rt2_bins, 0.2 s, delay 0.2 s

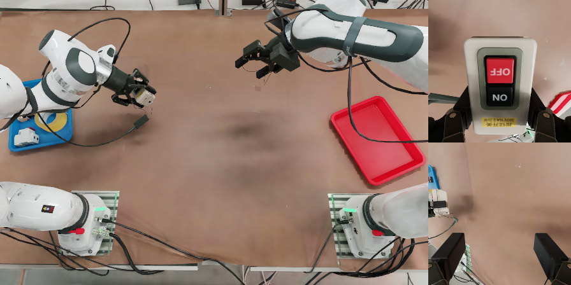R 449 -76 291, -1 62 -79, -2 -79 -62, 83. L 410 290 177, -1 -51 -86, 58 -71 41, 57. Camera -51 21 1033, 31 2 -95, 0 -100 -2

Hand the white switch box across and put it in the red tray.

0 125 140 124 133 127 127 0 123 85 134 118 110 107 203
